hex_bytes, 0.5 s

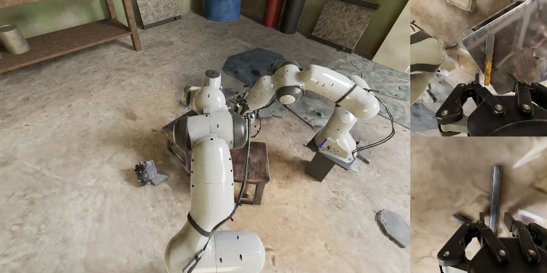R 228 1196 1075, 0 100 -1, -57 1 82, 48. L 12 863 948, -7 97 25, -97 0 -25, 62. Camera 1214, 0 74 67, 100 0 0

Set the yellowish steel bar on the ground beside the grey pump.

8007FD6C380080080074D83B7FE9448008008004DD
